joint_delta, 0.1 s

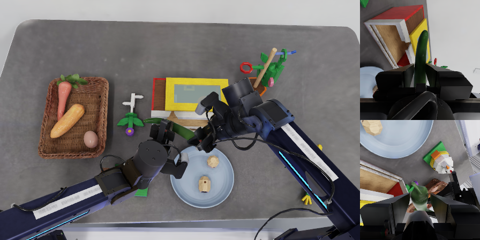R joints 28 89 80 -56 -32 -9, 274 -55 196, 5 63 -78, -71 57 42, 37. L joints -56 80 49 4 -30 77, 305 12 192, 83 -37 -42, 39 -16 91, 20. Camera 11 10 865, 43 -3 -90, 0 -100 4

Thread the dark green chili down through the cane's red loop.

R502499496510499510493 L500500500500500500494
